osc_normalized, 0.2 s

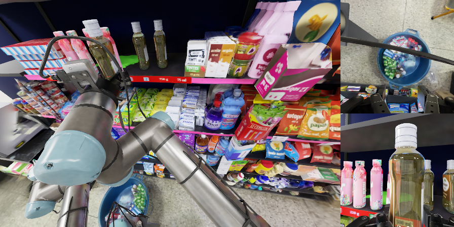R 405 244 1623, 94 33 0, 33 -94 0, 52. L 151 582 1014, 0 0 -100, -8 100 0, 56. Camera 80 -16 1773, 69 16 -70, 15 -99 -8

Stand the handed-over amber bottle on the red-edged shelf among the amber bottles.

[0.159, -0.065, -0.007, 0.000, 0.000, -0.089, 0.72, 0.000, 0.000, 0.000, 0.000, 0.000, 0.000, -0.29]
